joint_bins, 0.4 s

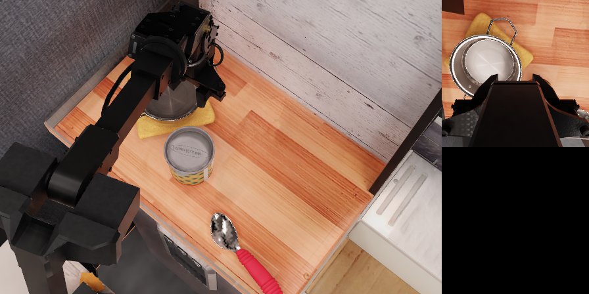R joints 19 18 8 4 65 12, 331 117 92, -1 1 -100, 7 -100 -1, 39. Camera 88 -131 777, 28 23 -93, 63 -78 0

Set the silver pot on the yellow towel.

done
